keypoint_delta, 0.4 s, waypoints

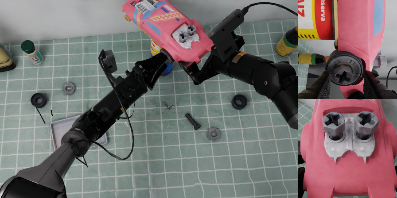R 118 704 354, -51 65 56, 73 0 68, 92. L 28 721 335, 72 0 69, -1 -100 1, 34. Camera 953, 0 95 32, 100 0 0

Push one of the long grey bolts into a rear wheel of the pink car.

R498501499509500506493500492 L499504504501508499502491498
